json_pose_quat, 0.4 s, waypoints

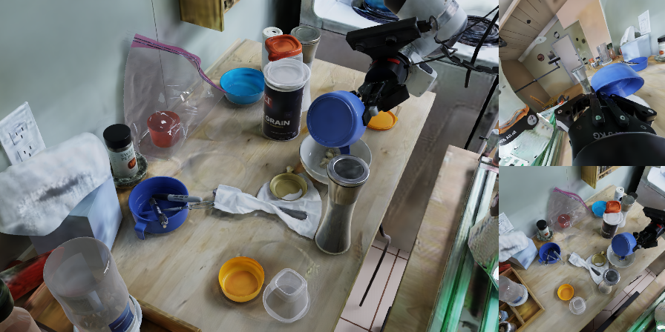R 308 -50 146, -2 100 -4, 88 0 -48, 5. Camera 163 650 713, 34 -62 -71, -87 -49 1
{"arm": {"position": [0.308, -0.050, 0.146], "rotation": [0.599, -0.617, -0.374, -0.347], "gripper": 0.005}}

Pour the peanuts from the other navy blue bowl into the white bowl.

{"arm": {"position": [0.298, -0.044, 0.138], "rotation": [0.627, -0.597, -0.376, -0.331], "gripper": 0.000}}
